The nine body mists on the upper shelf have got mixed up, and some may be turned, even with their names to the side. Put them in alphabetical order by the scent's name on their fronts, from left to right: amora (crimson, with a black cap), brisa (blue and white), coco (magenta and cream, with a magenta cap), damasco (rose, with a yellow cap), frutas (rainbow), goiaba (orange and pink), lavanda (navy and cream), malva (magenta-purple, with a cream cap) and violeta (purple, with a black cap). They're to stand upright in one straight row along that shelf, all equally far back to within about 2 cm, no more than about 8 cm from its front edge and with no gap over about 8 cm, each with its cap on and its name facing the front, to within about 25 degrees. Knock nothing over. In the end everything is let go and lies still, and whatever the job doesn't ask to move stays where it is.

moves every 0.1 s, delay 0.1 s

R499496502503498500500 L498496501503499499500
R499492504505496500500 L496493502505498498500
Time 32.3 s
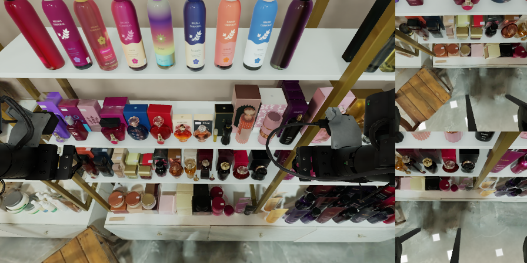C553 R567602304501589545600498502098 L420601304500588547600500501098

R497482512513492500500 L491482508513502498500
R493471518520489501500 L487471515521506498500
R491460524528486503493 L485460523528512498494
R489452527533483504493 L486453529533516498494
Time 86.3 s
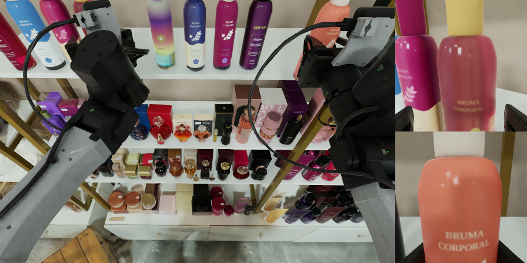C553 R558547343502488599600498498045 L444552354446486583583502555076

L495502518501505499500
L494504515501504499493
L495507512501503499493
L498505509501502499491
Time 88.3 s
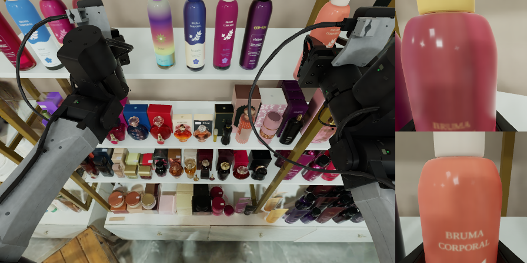C553 R558547343502488599600498498045 L441554364465488593593501536044

L514491491501531499490
L516491491502532500490
L518491491502532500490
L518494490502527500490
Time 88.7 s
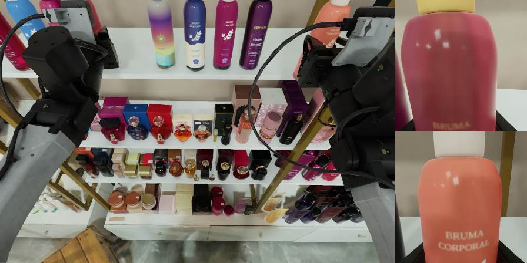C553 R558547343502488599600498498045 L441554364494489599600500506044

L518497489502521500490
L516502489502514500490
L514507490502510499490
L512507491501507500490
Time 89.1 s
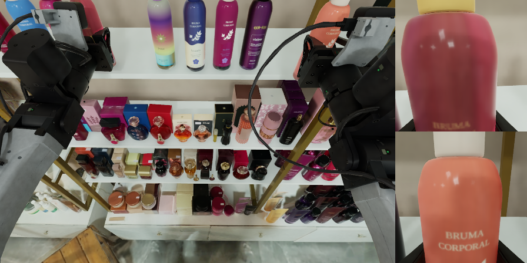C553 R558547343502488599600498498045 L442554363507487599600499493044

L509507493499505500490
L508507495498503500490
L507507496498503499490
L507507496498502499506
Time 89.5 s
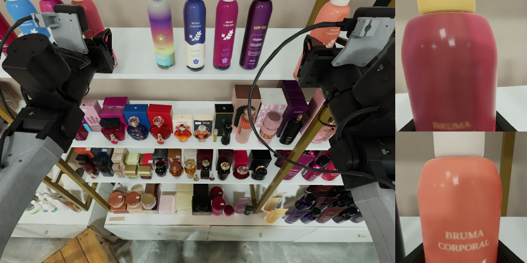C553 R558547343502488599600498498045 L444554363510485598599500490044

L506507496497502499500
L505507496497502500514
L503507498497501500506
L501505499498500501513
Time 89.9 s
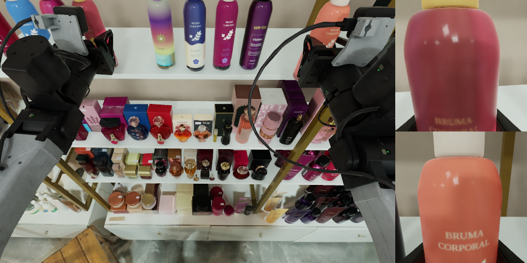C553 R558547343502488599600498498045 L444557362512488599599498488054

L500495497501499500507
L500488496504499500506
L499487497504499500500
L498485493504499500500
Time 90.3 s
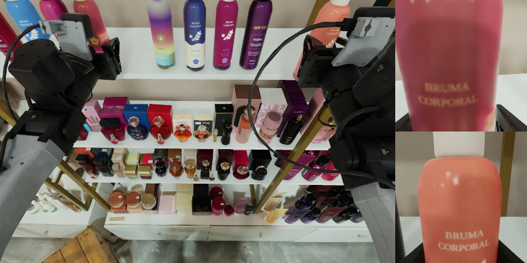C553 R558547343502488599600498498045 L445559362513491599599498487061

L497483489504499500500
L496482478504499500500
L495485470503499501500
L495490459
